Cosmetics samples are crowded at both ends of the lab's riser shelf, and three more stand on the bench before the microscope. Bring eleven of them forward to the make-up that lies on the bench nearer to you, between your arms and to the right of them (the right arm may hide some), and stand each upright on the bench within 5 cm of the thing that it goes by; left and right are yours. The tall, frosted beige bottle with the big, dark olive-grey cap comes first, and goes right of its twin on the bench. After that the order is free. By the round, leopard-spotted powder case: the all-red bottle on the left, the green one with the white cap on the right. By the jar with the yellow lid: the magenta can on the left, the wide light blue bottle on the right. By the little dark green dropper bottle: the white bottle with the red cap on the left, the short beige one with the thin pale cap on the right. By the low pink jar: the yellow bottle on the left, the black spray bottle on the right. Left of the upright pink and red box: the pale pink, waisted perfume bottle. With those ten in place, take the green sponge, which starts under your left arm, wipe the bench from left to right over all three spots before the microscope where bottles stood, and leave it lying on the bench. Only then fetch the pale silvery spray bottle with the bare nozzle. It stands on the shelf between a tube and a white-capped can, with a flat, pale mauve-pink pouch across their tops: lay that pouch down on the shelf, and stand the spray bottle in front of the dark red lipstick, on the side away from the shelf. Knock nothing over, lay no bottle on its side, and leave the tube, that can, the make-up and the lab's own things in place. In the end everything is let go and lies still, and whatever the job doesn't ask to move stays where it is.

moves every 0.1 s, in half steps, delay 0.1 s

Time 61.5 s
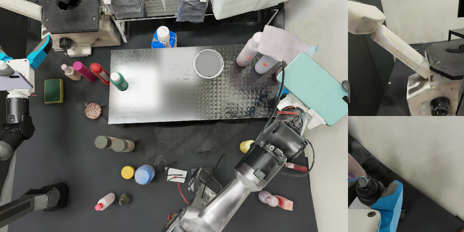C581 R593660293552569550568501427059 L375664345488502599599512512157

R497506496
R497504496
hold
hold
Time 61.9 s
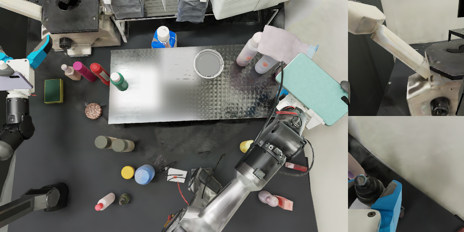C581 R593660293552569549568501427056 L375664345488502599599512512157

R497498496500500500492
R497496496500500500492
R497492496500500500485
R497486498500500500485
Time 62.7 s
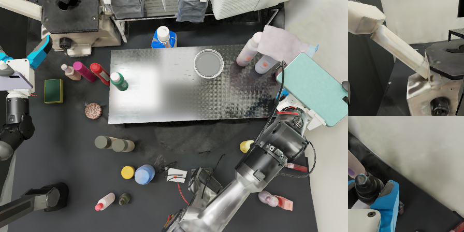C581 R592659291552571548568500426044 L375664345488502599599512512157

R505478507
R505486507
R504486509
R507484508
R505486507
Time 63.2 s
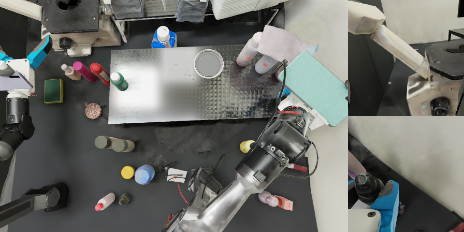C581 R592657292552571548568500426044 L375664345488502599599512512157

R503490506
R502494505
hold
hold
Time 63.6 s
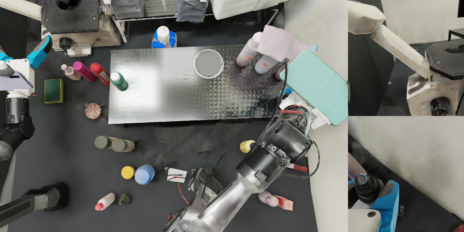C581 R592656292552570549568501426044 L375664345488502599599512512157

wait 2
R508490477502506497490
R518482455503512495490
R534486411504524493490
R545496376502534492490
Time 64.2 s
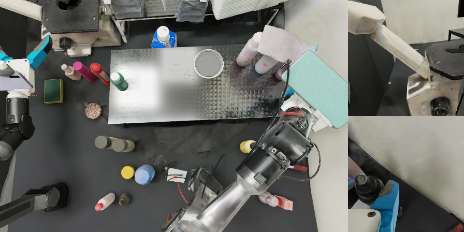C581 R594654289555568548565501424044 L375664345488502599599512512157

R545528371498536495490
R542552384497534496490
R544592398497532501490
R547622405499532502490
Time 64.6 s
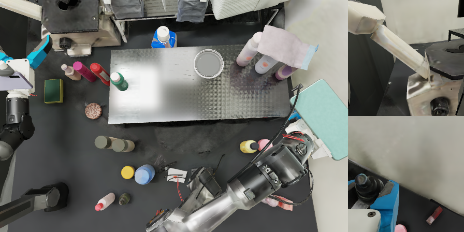C581 R601659271564568536550499413044 L375664345488502599599512512157

R543642419502526501490
R540648429502522497490
R530626450502514497490
R521606471502508497490
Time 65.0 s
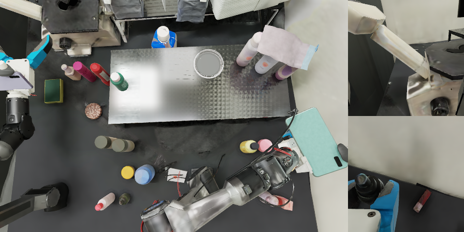C581 R606683258567569526537500407044 L375664345488502599599512512157

R513578482501504498490
R506562490500502500490
R502546492
R500538491
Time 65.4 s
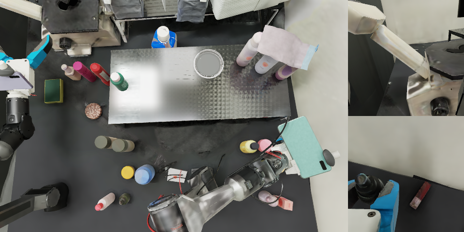C581 R608696256568569525535501406044 L375664345488502599599512512157

R499528493499502502490
R498522492
R498514492499502502531
R498508492499500502531
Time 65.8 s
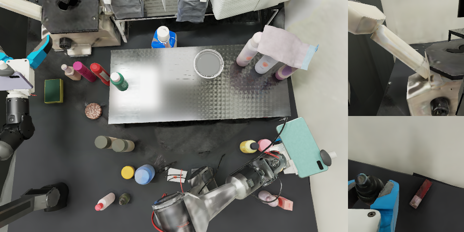C581 R608699255568569525534501406048 L375664345488502599599512512157

R495508493499500502521
R494512490
R494512490
R494510490
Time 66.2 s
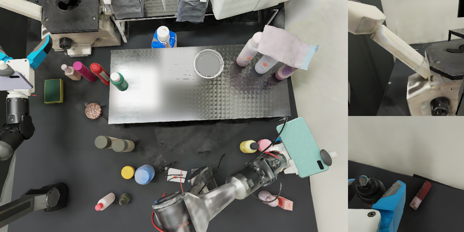C581 R609698256568569526535501406073 L375664345488502599599512512157

R493510492
R493510492
R494510494
R493510496
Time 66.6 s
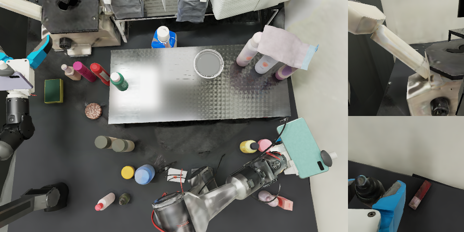C581 R609698255568569525534501406073 L375664345488502599599512512157

R495508497
R497504498
hold
hold
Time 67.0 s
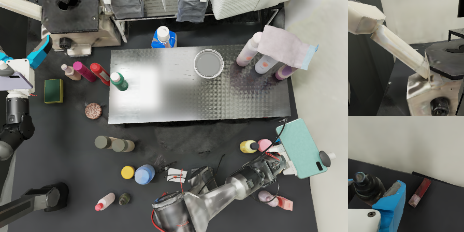C581 R608699255568569525534501406073 L375664345488502599599512512157

hold
R481486494 L511504481495502502500
R461470487499500497500 L522508464487506502500
R434448479499498493500 L542512441476510505500
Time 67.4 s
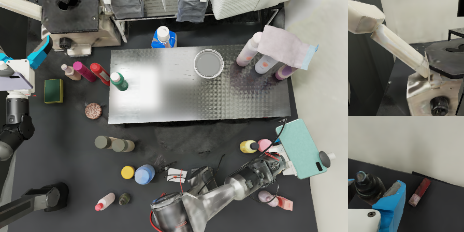C581 R607698254568569525534501406073 L375664343488503599599512511157

R415434475500498491500 L557514427469514506500
R405412493503488483500 L569516426463518504500
R404396512507480476500 L569522431461518501500
R411376544512468470500 L569522438458518497466
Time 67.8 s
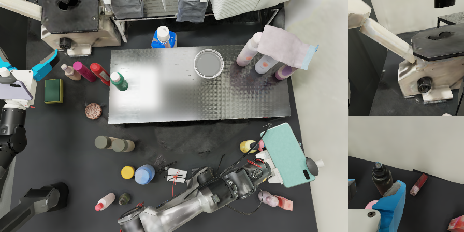C581 R594686252572563529537501407073 L384665332496519598599516501157

R421358568516458468500 L569516443456520496466
R425346584520452465500 L572514442455522495460
R423346592523448467500 L575514437452522496460
R426360582523450472500 L581526433446526497460
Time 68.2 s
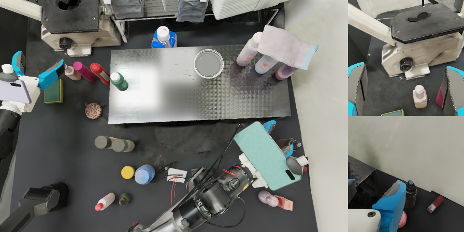C581 R581664264573545552558500418073 L395667323506542590598512487105

R431372569523454476500 L584536432442530497460
R450396548520466481500 L571554451442528502474
R463414534518476485500 L569572468443528503490
R482444515510488490500 L553576488452522503500
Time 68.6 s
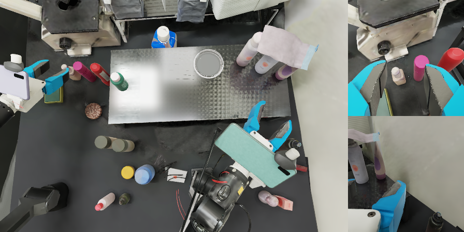C581 R570647276561531573577500436073 L406670315518566573596506471056

R492462507507494492500 L540572502461518503500
R496470503506496494500 L526546503477512501500
R500474500505498496500 L517524498488506500500
R501474498505500496500 L511508492494504499500
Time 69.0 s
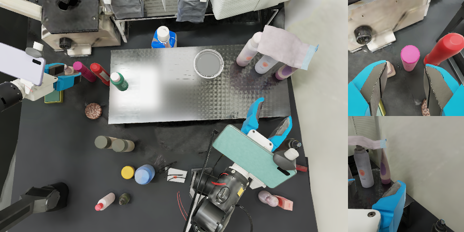C581 R569644277558528576579500439073 L410679316522578558593501463056

R502478497 L508502493
R501482498 L507502495
R499488502 L507504495
R498492503 L506506494
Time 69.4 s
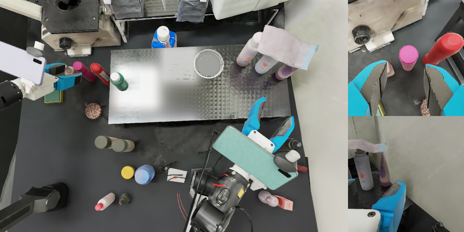C581 R569642277559526576579499439073 L411679316523579557593500462056

R498496503 L505504496
R499496502
hold
hold
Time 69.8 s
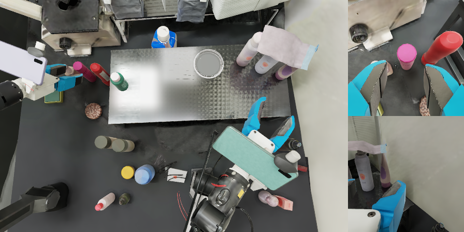C581 R569642277559526576579499439073 L411680315524579556592500462056

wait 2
L504510509
L508522518
L512538532
L514546540
L513550542
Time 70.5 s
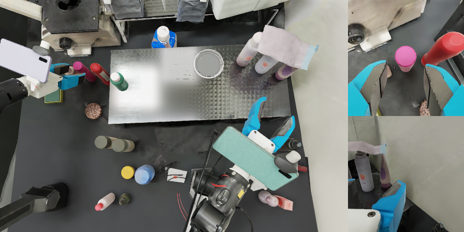C581 R569641277559526576579500439073 L413683318524580555592499461056

L512550539504498500500
L510536531
L507524525
L503510515
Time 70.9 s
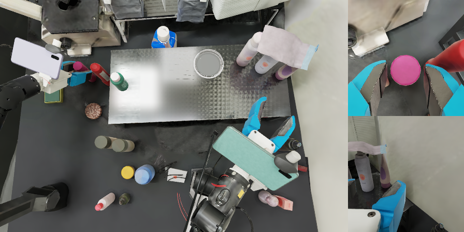C581 R569641277559526576579499439073 L415691323524580556592500461056

L501502507
L498500503502498501492
L498502503500500500492
L496502503500500500493
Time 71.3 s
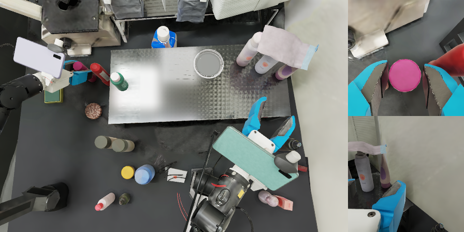C581 R569641277559526576579499439073 L416692324524579556592500461050

L496500503
L496498503
L494498503
L496498503
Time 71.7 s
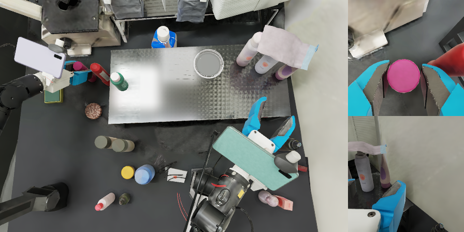C581 R569641277559526576579499439073 L416692324524579556592500461046

L496498503
L497496501502498501492
L497494501502500501492
L498490499502500501485
L500484500502500501485
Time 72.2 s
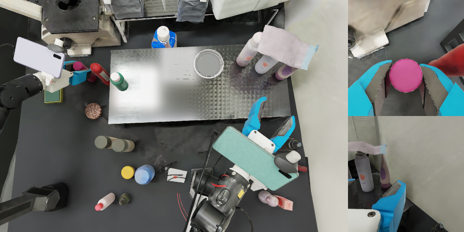C581 R569641277559526576579499439073 L415692324524580556592500461036

L500470500502500501485
L501458498501500498492
L503464499501500498492
L503474499503500499492
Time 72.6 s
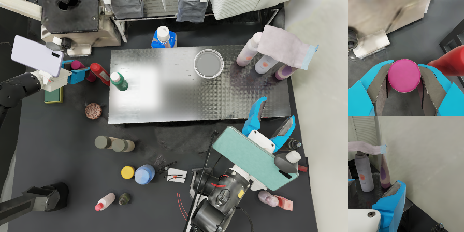C581 R569641277559526576579499439073 L415690324523580556592500461033

L500484500
L498488499
L501488498
L500488500
L500488500
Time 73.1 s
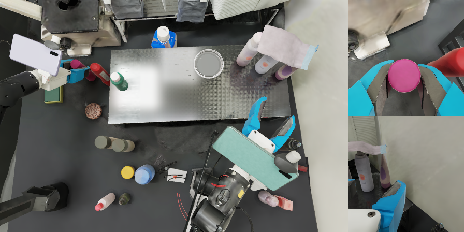C581 R569641277559526576579499439073 L415689324524580556592500461033

L501488498
L501490498
L503494499
hold
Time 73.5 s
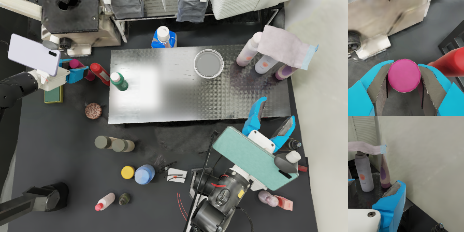C581 R569641277559526576579499439073 L415687324523579556592500462033

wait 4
L498494478
L497488457499502502490
L501478413496504503490
L503476380495506504490
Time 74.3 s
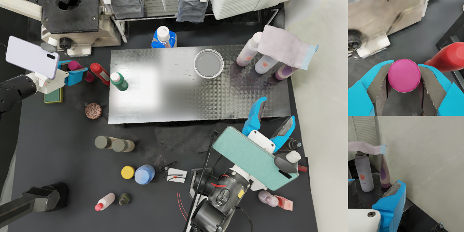C581 R569641277559526576579499439073 L415685320524579557592501461033

L510480352495510504490
L512486339495512504490
L518496333495516504490
L521506333495520504490
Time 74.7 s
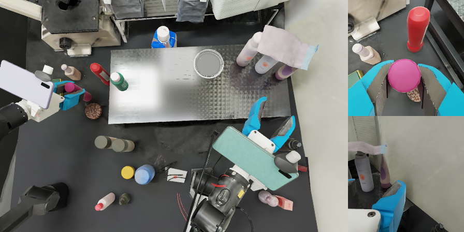C581 R569641277559526576579499439073 L417679297525579555590502456033

L523514334495526504490
L524520335497532505490
L533524340499540502490
L540526343500544500490
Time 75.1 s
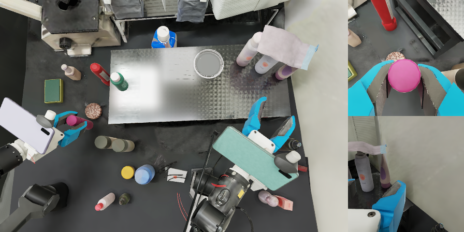C581 R569641277559526576579499439073 L421679270533580551581504442033

L557524351499554497490
L573520355498560495490
L581520369499560493490
L589522375498562492490
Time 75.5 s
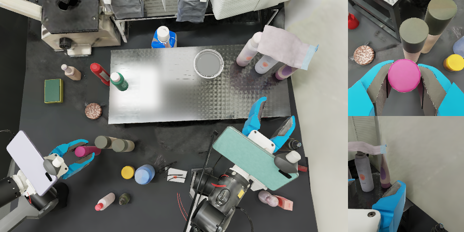C581 R569641277559526576579499439073 L430681246549578539560503420033

L573534408496548495490
L560540438497536498490
L544542463496522503490
L532546476495514504490
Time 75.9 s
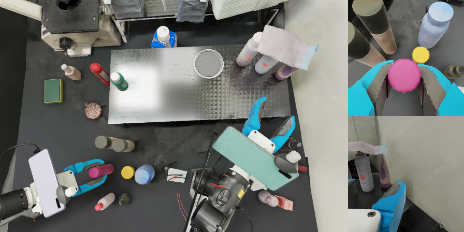C581 R569641277559526576579499439073 L440685231560577524536501407033

L520542488496508507490
L514538496497504505490
L511530497
L509524500
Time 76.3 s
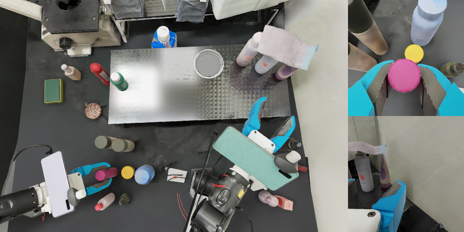C581 R569641277559526576579499439073 L442690228559578520532500405033

L507516499498500503533
L507510499499500502533
L506510501498500503523
L503510504
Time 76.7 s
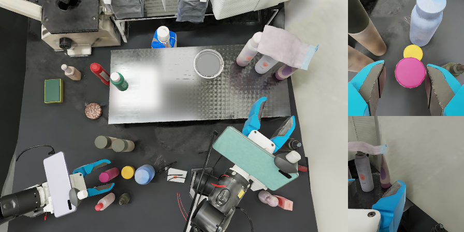C581 R569641277559526576579499439073 L443690228560578520531500405062

L501512503
L501512503
L501510503
L499508502
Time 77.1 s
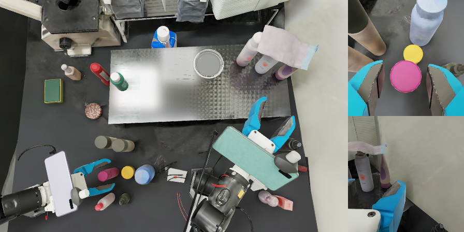C581 R569641277559526576579499439073 L443691228559579519531500405065

L500504500
hold
hold
hold
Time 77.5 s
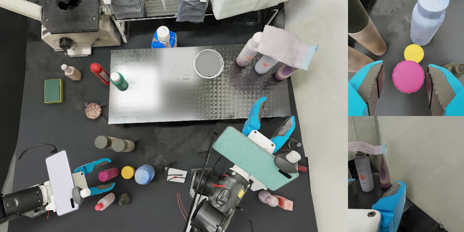C581 R569641277559526576579499439073 L443691228558579519531500405065

hold
L490478494499496493500
L479456488498494487500
L469426490498486478500
L466400490501482470500
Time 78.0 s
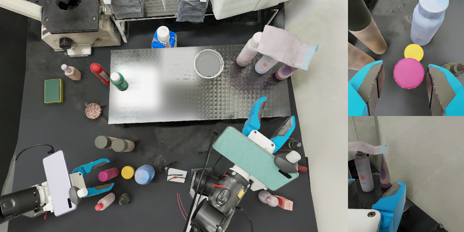C581 R569641277559526576579499439073 L442689228560578520534498406065

L466396511503474470500
L466402531505466471500
L454420573506452481500
L443436606506442490500
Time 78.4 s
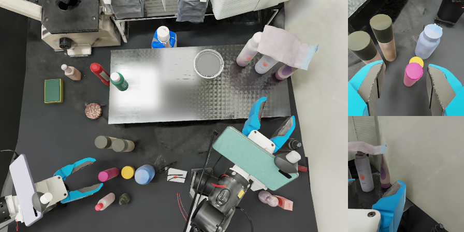C581 R569641277559526576579499439073 L438673232568566532547494412065

L428458632503436502500
L418480649500434512500
L411506659494438519511
L410518663490442522511
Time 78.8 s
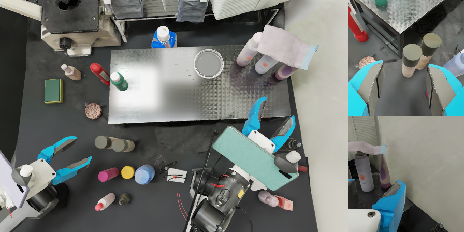C581 R569641277559526576579499439073 L428667252552566554575495434067

L412528660488452521511
L421536653486458517506
L418544654487464515505
L421548653489468512500
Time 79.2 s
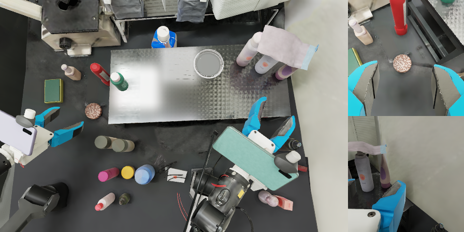C581 R569641277559526576579499439073 L415674277527577558591500458080

L422552651491472508500
L425554650492476507500
L437550637494482503500
L449550623496486500500
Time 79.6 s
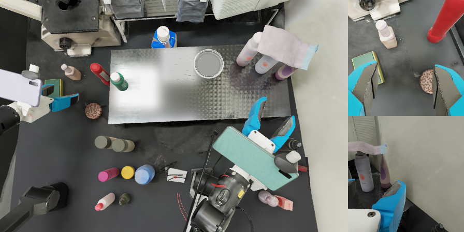C581 R569641277559526576579499439073 L402685302513583554596502474082

L469544592497492498500
L483538571497496498500
L494518540
L498502520
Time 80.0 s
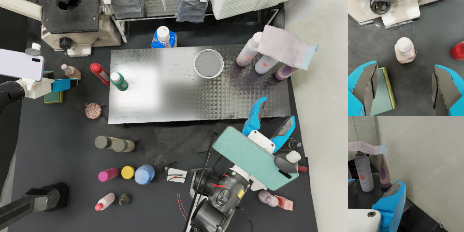C581 R569641277559526576579499439073 L397695316511586550598500479082

L501490507
L502486505
L500486504
L501488503
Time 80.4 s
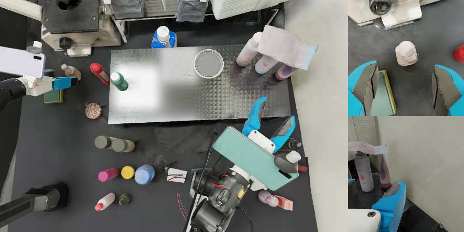C581 R569641277559526576579499439073 L397696318511586550598500479082

L501490503
L502492501
L500494500
hold
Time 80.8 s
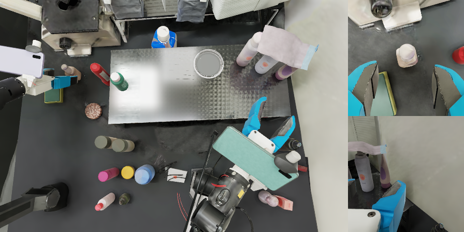C581 R569641277559526576579499439073 L397695318511585551598500479082

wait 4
L503510506
L504524514
L506542526
L508560534
L511570534
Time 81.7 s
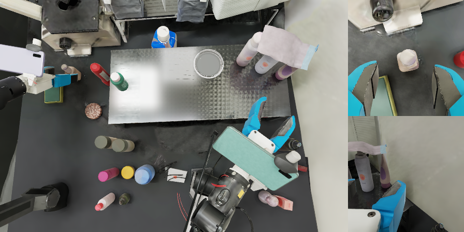C581 R569641277559526576579499439073 L397696321511584553598500479082

L513570530
L512556523
L511542518
L508528507500502500492
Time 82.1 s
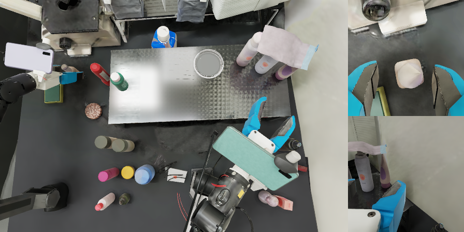C581 R569641277559526576579499439073 L398704326511585552598500479082

L506520501500502500492
L505518498497500501485
L504514497497500501485
L503514499497500501485
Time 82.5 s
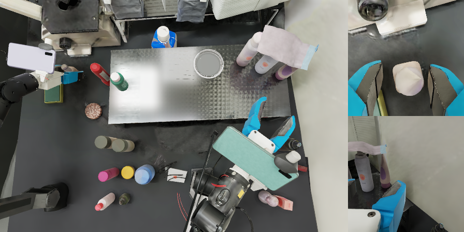C581 R569641277559526576579499439073 L398706326511585552598500479066

L503512499497500501490
L500510500499500502495
L500506500
hold
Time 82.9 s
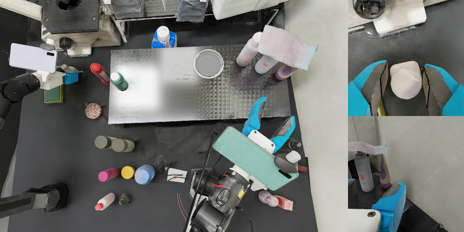C581 R569641277559526576579499439073 L399707326511585551598500479054

hold
L499500497498500499492
L499498497498500499492
L499492497500500500485
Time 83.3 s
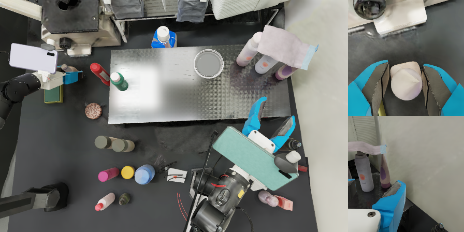C581 R569641277559526576579499439073 L399707326511585552598500479048

L499486497500500500485
L499474497498500499485
L499460497498500499485
L500462500500500500492
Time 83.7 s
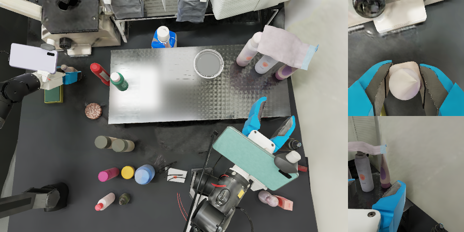C581 R569641277559526576579499439073 L399707326511586550598500479038

L500468504504500500492
L499476506504500500492
L501476507
L501476507
